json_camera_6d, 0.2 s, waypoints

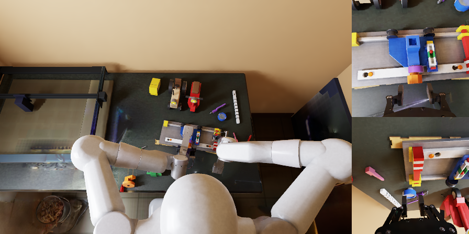R 223 103 1148, 9 -8 99, -98 -16 8, 20. L 57 155 1162, 17 -18 97, 98 15 -14, 43. Camera 1191, 0 -42 -91
{"right": {"position": [0.223, 0.103, 1.148], "rotation": [-0.149, 0.984, 0.095, -0.984, -0.157, 0.080], "gripper": 0.020}, "left": {"position": [0.057, 0.155, 1.162], "rotation": [0.125, -0.972, -0.201, 0.978, 0.154, -0.140], "gripper": 0.043}}

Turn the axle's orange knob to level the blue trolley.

{"right": {"position": [0.231, 0.102, 1.147], "rotation": [-0.148, 0.984, 0.095, -0.985, -0.155, 0.079], "gripper": 0.019}, "left": {"position": [0.058, 0.154, 1.168], "rotation": [0.122, -0.973, -0.198, 0.979, 0.151, -0.140], "gripper": 0.044}}
